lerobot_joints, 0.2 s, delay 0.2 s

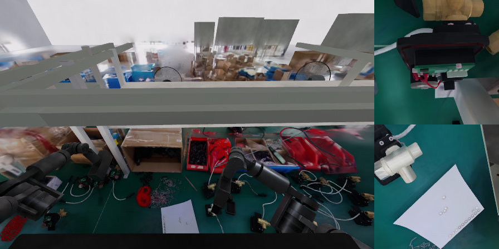R joints 138 -93 33 76 62 -103 0, 307 -141 174, -32 21 -92, -85 37 38, 72. L joints -128 -67 123 -41 140 -64 86, 517 490 85, 12 -2 -99, 99 5 12, 73. Torso joints 109. Base. Camera 71 -2 837, 78 0 -62, 0 -100 0
{"right_j1.pos": 138.1, "right_j2.pos": -93.5, "right_j3.pos": 32.8, "right_j4.pos": 76.1, "right_j5.pos": 61.9, "right_j6.pos": -103.1, "right_j7.pos": -0.4, "right_grip.pos": 88, "left_j1.pos": -128.1, "left_j2.pos": -67.4, "left_j3.pos": 122.5, "left_j4.pos": -40.5, "left_j5.pos": 140.4, "left_j6.pos": -64.2, "left_j7.pos": 86.0, "left_grip.pos": 89, "t1.pos": 108.7, "forward.pos": 0.0, "left.pos": 0.0, "turn_left.pos": 0.0}

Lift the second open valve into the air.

{"right_j1.pos": 138.4, "right_j2.pos": -93.5, "right_j3.pos": 39.1, "right_j4.pos": 70.2, "right_j5.pos": 67.4, "right_j6.pos": -103.1, "right_j7.pos": 5.6, "right_grip.pos": 88, "left_j1.pos": -129.2, "left_j2.pos": -70.2, "left_j3.pos": 121.5, "left_j4.pos": -32.6, "left_j5.pos": 141.1, "left_j6.pos": -59.5, "left_j7.pos": 89.5, "left_grip.pos": 90, "t1.pos": 108.7, "forward.pos": -0.2, "left.pos": 0.0, "turn_left.pos": 0.0}
